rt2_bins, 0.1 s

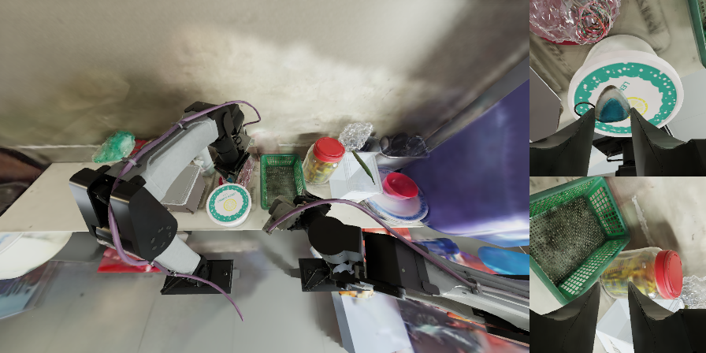R 186 -97 236, 88 35 -33, 46 -42 78, 27. L 294 129 170, 11 -8 -99, -47 -88 2, 33. Camera 0 14 626, 55 -1 -84, -2 -100 1

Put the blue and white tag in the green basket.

0 131 121 131 134 137 118 178 130 116 125 128 127 132 196
